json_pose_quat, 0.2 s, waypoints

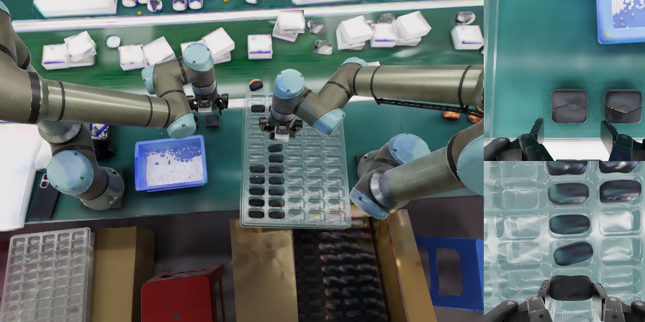R 142 -137 72, 0 0 -100, 13 99 0, 51. L 253 97 55, 0 1 -100, 0 100 1, 67. Camera -270 -2 1022, 32 0 -95, -6 -100 -1
{"right": {"position": [0.142, -0.137, 0.072], "rotation": [0.002, -0.068, -0.998, -0.002], "gripper": 0.051}, "left": {"position": [0.253, 0.097, 0.055], "rotation": [0.002, -0.002, -1.000, -0.003], "gripper": 0.067}}

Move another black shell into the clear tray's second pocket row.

{"right": {"position": [0.143, -0.136, 0.084], "rotation": [0.001, -0.068, -0.998, -0.003], "gripper": 0.011}}
